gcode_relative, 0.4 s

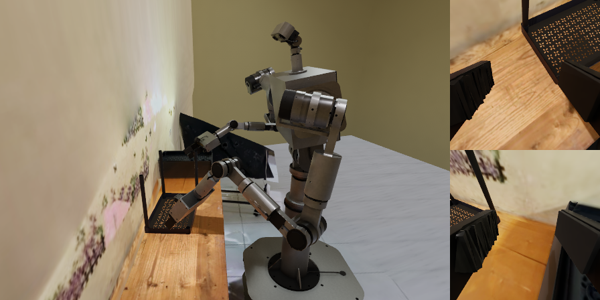R 547 -300 170, 83 37 -42, 40 -92 -2, 61. L 541 221 119, 51 -34 -79, -55 -83 1, 72. Base. Head 0 57. Camera 400 1045 677, -3 -94 -34, -100 3 0

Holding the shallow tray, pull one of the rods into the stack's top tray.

T1 G91 G1 X0.0 Y0.0 Z0.0 A0.0 B0.0 C0.0 S59.9
M100 (base) 18.0 10.4 -0.5
